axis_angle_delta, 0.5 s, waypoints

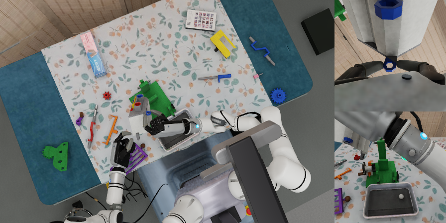R 384 91 305, 93 33 -14, -22 84 50, 19, tips -11 75 129, -9 119 135, -17 87 82, -34 86 77, -53 91 74. L 339 191 244, 34 -82 46, 77 -5 -64, 21, tips -5 72 133, -4 118 140, 7 85 85, 25 87 81, 44 93 78. Camera 255 77 1385, 10 -5 -99, -44 -90 0

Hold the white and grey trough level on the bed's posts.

right position: -0.1 0.1 0.1; rotation: 0.84 -0.53 0.01 0.3; gripper: 0.0; thumb: 0.0 0.0 0.0
left position: 0.6 -1.1 0.7; rotation: 0.24 -0.79 -0.57 0.7; gripper: 2.0; thumb: 0.0 0.1 0.0; index: 0.0 -0.1 0.0
